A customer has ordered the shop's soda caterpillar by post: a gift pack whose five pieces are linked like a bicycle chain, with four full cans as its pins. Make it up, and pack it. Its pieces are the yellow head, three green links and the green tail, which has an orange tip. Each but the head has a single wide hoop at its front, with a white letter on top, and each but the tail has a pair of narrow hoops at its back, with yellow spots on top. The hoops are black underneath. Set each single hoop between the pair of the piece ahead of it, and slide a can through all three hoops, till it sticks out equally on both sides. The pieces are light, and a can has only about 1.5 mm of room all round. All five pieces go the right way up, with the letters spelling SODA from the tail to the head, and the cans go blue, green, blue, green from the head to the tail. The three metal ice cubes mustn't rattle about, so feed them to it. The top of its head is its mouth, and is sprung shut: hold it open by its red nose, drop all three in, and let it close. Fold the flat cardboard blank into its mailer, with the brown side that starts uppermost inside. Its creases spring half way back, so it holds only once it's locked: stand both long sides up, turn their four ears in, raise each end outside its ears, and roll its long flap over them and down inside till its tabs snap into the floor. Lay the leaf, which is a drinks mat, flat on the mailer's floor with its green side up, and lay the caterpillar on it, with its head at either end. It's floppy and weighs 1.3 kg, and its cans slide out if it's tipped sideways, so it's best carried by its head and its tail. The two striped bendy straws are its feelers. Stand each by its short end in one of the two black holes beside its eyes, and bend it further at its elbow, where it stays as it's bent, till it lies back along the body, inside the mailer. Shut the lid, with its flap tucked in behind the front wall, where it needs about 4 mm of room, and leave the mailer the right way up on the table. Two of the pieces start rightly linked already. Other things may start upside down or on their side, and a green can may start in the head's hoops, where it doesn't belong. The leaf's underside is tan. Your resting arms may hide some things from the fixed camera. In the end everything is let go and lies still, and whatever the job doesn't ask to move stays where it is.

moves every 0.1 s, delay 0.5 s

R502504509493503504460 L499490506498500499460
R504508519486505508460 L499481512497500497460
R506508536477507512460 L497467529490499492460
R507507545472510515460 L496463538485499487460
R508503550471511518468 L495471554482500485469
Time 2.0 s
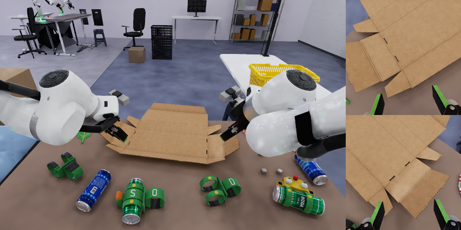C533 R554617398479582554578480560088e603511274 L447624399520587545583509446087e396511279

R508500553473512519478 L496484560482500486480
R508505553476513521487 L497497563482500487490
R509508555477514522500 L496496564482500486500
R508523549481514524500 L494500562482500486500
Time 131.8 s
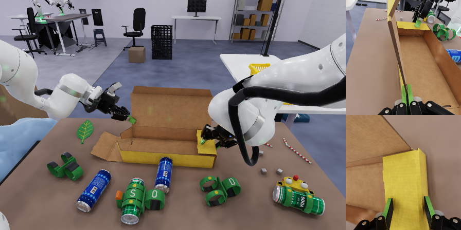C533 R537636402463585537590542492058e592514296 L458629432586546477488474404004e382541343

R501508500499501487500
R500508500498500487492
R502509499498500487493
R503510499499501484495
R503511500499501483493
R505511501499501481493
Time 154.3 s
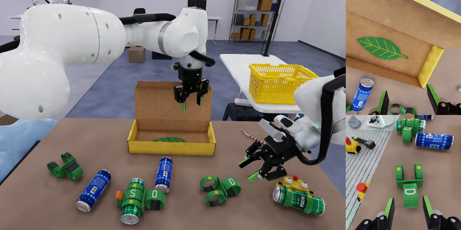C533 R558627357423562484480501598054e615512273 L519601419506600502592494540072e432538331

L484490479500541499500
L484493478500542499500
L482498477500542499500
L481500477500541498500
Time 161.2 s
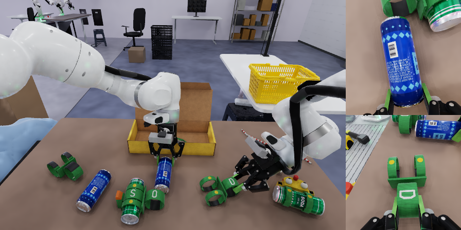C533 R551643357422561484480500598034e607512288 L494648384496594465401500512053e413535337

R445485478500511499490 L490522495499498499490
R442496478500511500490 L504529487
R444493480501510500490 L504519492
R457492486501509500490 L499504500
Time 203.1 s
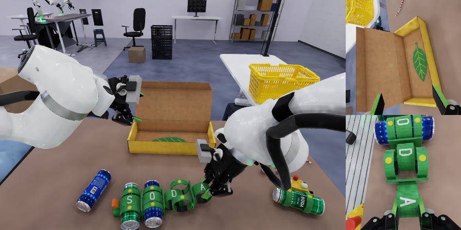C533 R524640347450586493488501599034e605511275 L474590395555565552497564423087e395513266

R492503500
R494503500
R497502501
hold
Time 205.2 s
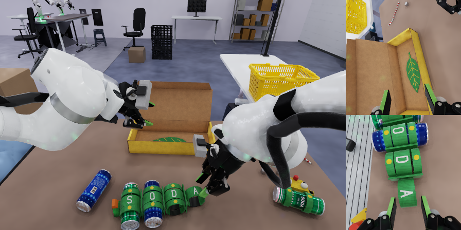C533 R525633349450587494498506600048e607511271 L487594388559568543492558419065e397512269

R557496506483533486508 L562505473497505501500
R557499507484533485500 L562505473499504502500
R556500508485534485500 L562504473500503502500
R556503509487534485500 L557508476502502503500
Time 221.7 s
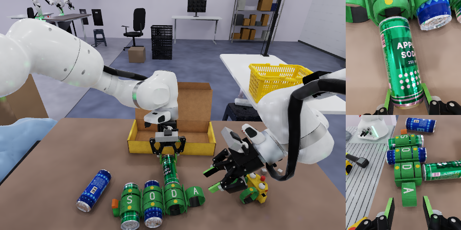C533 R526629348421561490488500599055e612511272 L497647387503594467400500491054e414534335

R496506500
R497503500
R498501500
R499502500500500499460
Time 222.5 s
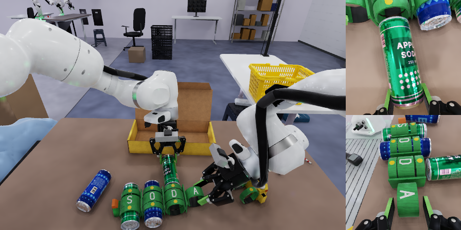C533 R520642348421561490488500599055e601511285 L497647387503594467400500491054e414534335

R499501500500500500466
R499501500500500500466
hold
hold
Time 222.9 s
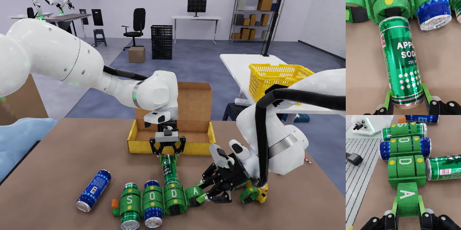C533 R520642348422561490487500599035e601511285 L497647387503594467400500491054e414534335

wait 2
L499500498499500500490
L499500497
L500500495498500499490
L500500493
L500500494
L500499494
L501498493
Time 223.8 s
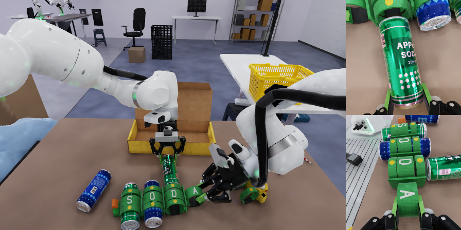C533 R520642348422561490487500599035e600511285 L496647387503594467400500491054e414534335

L501499492
L501500492
L501500492
L501500491
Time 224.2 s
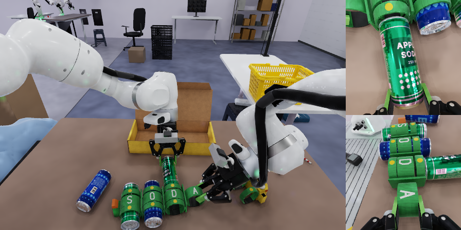C533 R520642348422561490487500599035e600511285 L496647385503594465400500491054e414533335

L501500489
L502501488
L501500494
L501500493
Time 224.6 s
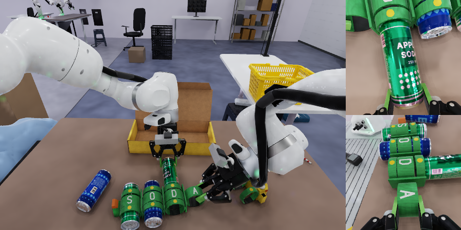C533 R520642348422561490487500599035e600511285 L497647383503594466400500491054e414532334

L501500492
L501499492
L501499492
L500499492
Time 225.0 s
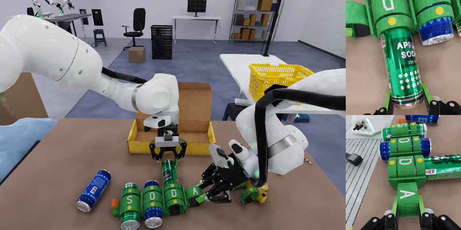C533 R520642348422561490487500599035e600511285 L497647379503594465400500491054e414531332

L500500493
L500500493
L501500492
L501500492
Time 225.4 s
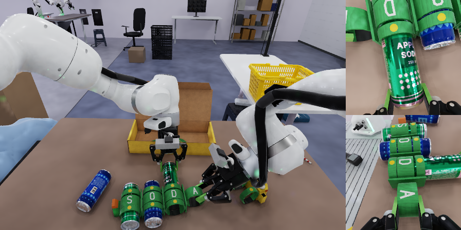C533 R520642348421561490487500599035e600511285 L498647377503594465400500491054e414530331

L500499493
L500499493
L500499493
L501500492
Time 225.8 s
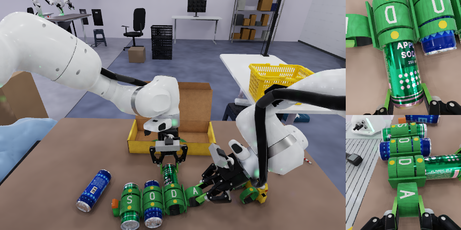C533 R520642348421561490487500599035e600511285 L498647374503594465400500491054e414529330

L501500492
L501499493
L500499493
L500499493
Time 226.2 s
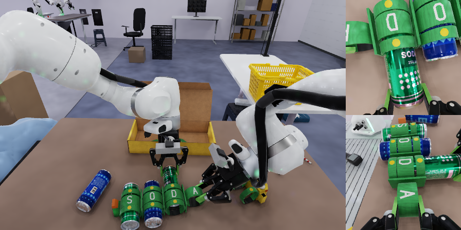C533 R520642348421561490487500599035e600511285 L498647371503594465400500491054e414528328

L501500492
L501500493
L500499493
L500499493
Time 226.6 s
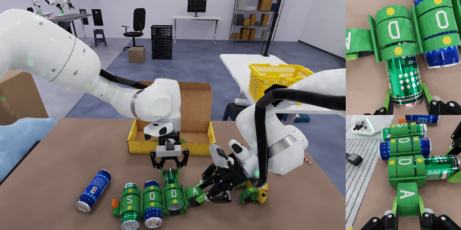C533 R520642348421561490487500599035e600511285 L498647369503594465400500491054e414527327

L500499492
L501500492
L501500493
L501499493
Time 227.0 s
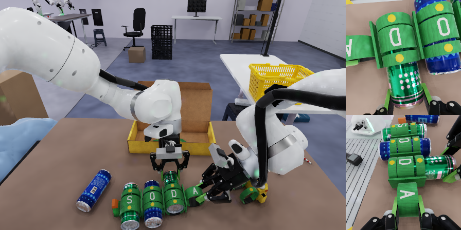C533 R520642348421561490487500599035e600511285 L499647366503594465400500491054e414526326

L500499493
L500499493
L501499493
L501499492
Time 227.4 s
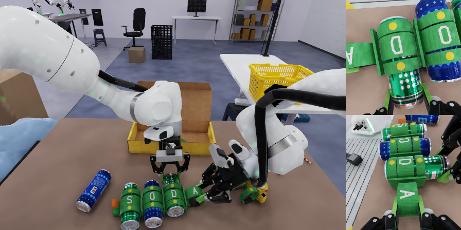C533 R520642348421561490487500599035e600511285 L499647363503594465400500491054e414525324

L501499492
L500499495
hold
hold
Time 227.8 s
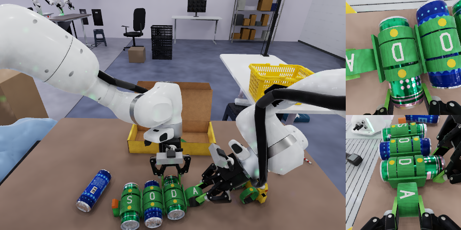C533 R520642348421561490487500599035e600511285 L499647361503594465400500491054e414524323

hold
L500500498
L500500496
L500500497
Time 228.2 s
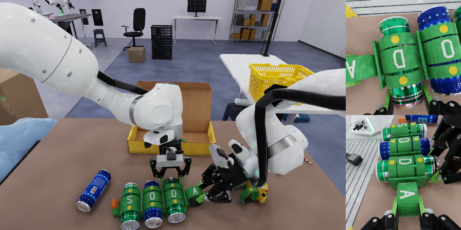C533 R520642348421561490487500599035e600511285 L500647359503594465400500491054e414523321

hold
R500501500500500499514 L500500500500500500514
R500501500500500499514 L500500500500500500507
R500501500500500499514 L500500500500500500507
R500499500500500500508
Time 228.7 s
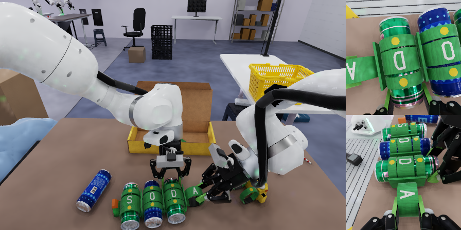C533 R520642348421561490487500599035e600511285 L500647358504594465400500491054e414523321

R500497501
R501497500
R506486501 L498494511
R512475501 L497487522
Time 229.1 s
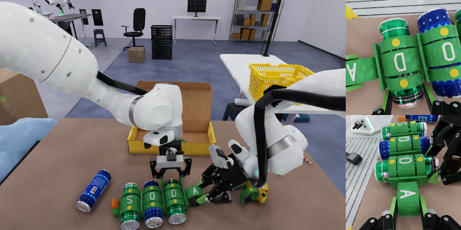C533 R520643348422562490487500599045e600511286 L500647358504594465400501491060e414523321

R532463505500498500500 L484466526499503503500
R547460506500496500500 L473451521499506506500
R561469511499494500539 L456450514499509510511
R564480512499492500539 L446459510498511512511
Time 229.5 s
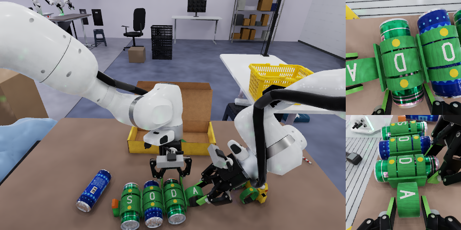C533 R520642348422562490487500599049e603511283 L500646359504594466400501491060e414523320

R565494514498492500536 L437482509496511512508
R565497516499492500527 L434493512497510511500
R565505514499492500517 L432504511497510511500
R564510514499492500508 L434509509496511511500
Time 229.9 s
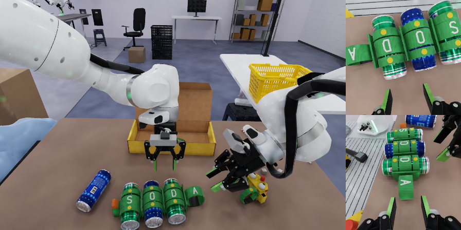C533 R533629351423562488484499599050e611511274 L491632367497594465400495496062e412521318

R554513512499493501500 L447518508496509509500
R544513510499494501500 L458523508497507507500
R521506504500496501500 L480515505499504504500
R507501500 L495504502
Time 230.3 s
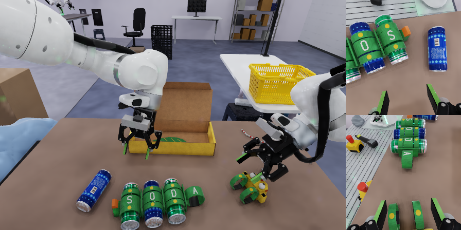C533 R560626357424562480474500597084e614512275 L465624372475589463403478512072e409519314

R498497497 L503497502
R500498498
R501499498
R501499498
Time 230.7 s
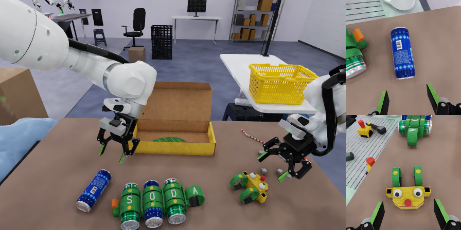C533 R580632363426562473466500594088e611512289 L444631374461583462408468524072e408519315

R500499498
R500499498
R501499498
R501498499
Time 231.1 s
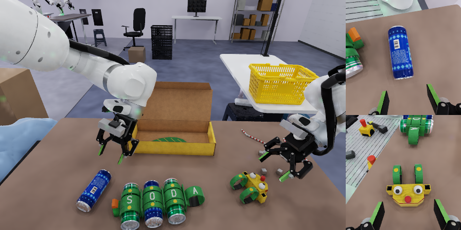C533 R581632363426562472465500594088e610512290 L444631375460583462409467525072e408519316

R501498499
R500498499
R500499498
R500499498
R500499498
R500498498
R500498498
R501499499
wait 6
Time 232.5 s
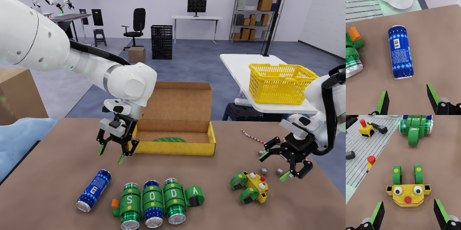C533 R581631362426562473465500594088e610512291 L444631375460583462409467525072e408519316

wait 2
R495513498500502500500 L495514493
R490527496500503500500 L490528486500501500500
R485536496 L486537483
R484533497 L485533486
R488521500 L488520492
R492515499 L492513494
R495508500 L496506496
R496506501 L497504497
R498503501 L498502499
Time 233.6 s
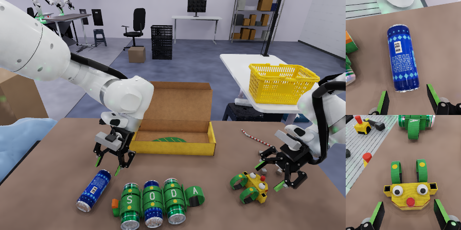C533 R576643360426561474467501594088e608513296 L439643369459583462409467526072e407519316

R499501501
R499500501500501500460 L499500500500500500460e494500502
R499500501500501500460 L499500500500500500460e494500502
R499500501500500500460 L499500500500500500460
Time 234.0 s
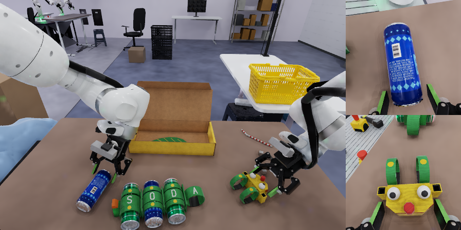C533 R574647360425561474467500595088e605514300 L437647367459583462409467526072e407519316

R499500501501500500460 L500500500500500500460
R499500501501500500460 L501500499500500500460
R499500501500500500460 L500500500500500500460
L500500500500500500460
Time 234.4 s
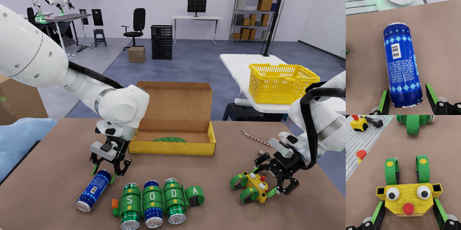C533 R574648360425561474468500595080e605514300 L437647367459583463409467526063e406519316

R499490501 L500500500500500500514
R499480501 L500499500500500500510
R487464497500503504490 L500499500500500500510
R476457493500506509490
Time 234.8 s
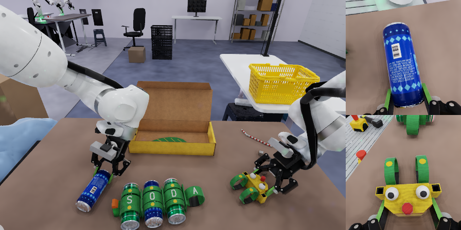C533 R574647360425561474468500595074e605514300 L437648367459583463409467526053e405520317

R459470486500509510490 L500501500508501498500
R448484485500510508490 L500501501515502496500
R444495484500508499490 L498500497512502497500
R448495486500507492490 L498499495503501499500
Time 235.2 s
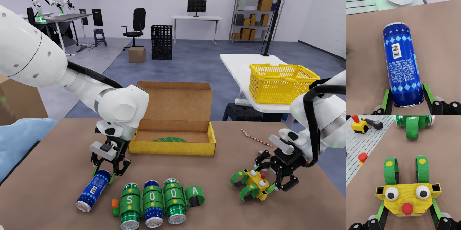C533 R572640360424560475469500595074e608513294 L437647367459583463409467526063e406519315

R460493491500506490490 L501502501
R469496492500505492490 L499502502
R487507497500503495490 L499500500500500500460
R494511500 L500499500500500500460
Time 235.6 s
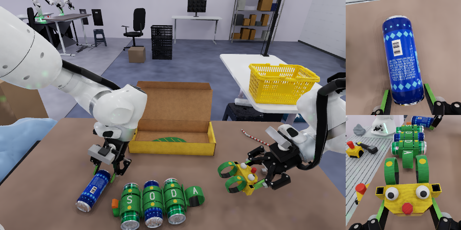C533 R556631355416551483479498598074e612511280 L437647368461588474409466523063e406517310

R501509501 L500487500500500500460
R500503502 L499475500500500500460
R498497502 L512455502497498496460
R499498500 L524445505495495492460
